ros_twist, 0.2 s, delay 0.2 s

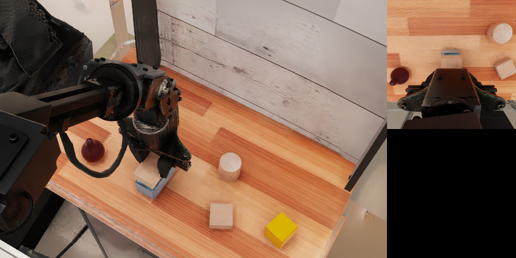R 254 32 59, 0 0 -100, -3 -100 0, 28. Camera 29 -154 631, 43 25 -86, 50 -86 0

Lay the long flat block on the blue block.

twist: {linear: {x: 0.003, y: -0.003, z: -0.021}, angular: {x: 0.00, y: 0.01, z: 0.00}}
gripper: {position: 0.020}
